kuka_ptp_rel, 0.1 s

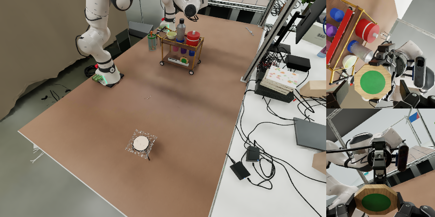R joints 12 30 44 -93 90 135 -94, 415 176 453, -22 98 -4, 87 17 -47, 70. L joints -5 -22 -8 -137 -80 109 -10, 420 197 459, 3 -94 -33, 50 -27 82, 88. Camera 825 -1088 780, -30 52 -80, 87 49 -1

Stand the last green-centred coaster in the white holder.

R: PTP_REL {A1 -0.13, A2 -0.10, A3 0.04, A4 -0.19, A5 0.06, A6 -0.15, A7 0.02}
R: GRIP(29.3)
L: PTP_REL {A1 0.38, A2 -0.13, A3 0.35, A4 0.19, A5 0.53, A6 -0.66, A7 -0.29}
L: GRIP(87.7)
